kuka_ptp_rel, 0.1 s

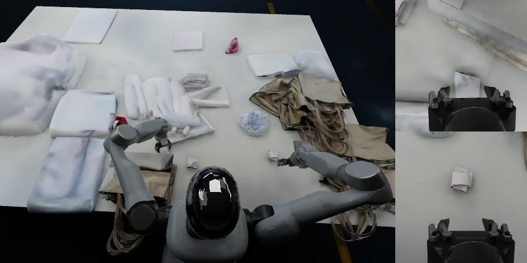R joints 82 35 -160 103 124 -29 4, 413 -483 142, 25 -1 -97, 0 -100 1, 68. L joints 152 59 -68 -69 0 -26 43, 549 275 11, 0 2 -100, -44 90 1, 71. Camera -155 41 1343, 55 1 -84, 3 -100 2

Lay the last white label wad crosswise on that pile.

R: GRIP(68.9)
L: PTP_REL {A1 0.00, A2 0.06, A3 0.00, A4 0.16, A5 -0.14, A6 -0.05, A7 0.06}
L: GRIP(40.6)
